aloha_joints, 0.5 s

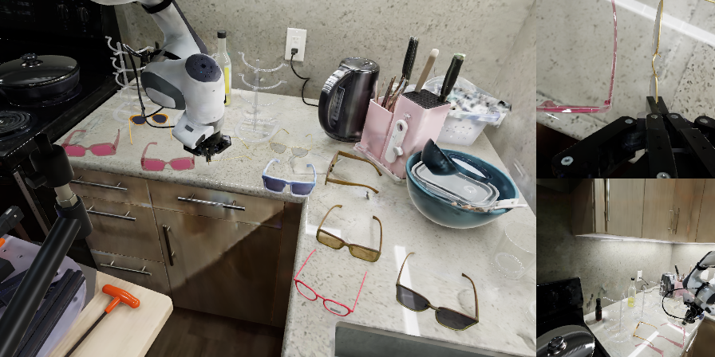R joints -17 39 -5 -118 73 158 60, 551 -217 40, 35 20 -91, 52 -85 1, 2. Camera -165 -603 613, 75 22 -63, 32 -95 5
[-0.300, 0.682, -0.089, -2.060, 1.281, 2.753, 1.041, 0.02]

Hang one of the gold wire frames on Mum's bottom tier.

[-0.236, 0.543, -0.153, -2.106, 0.981, 2.610, 1.127, 0.00]
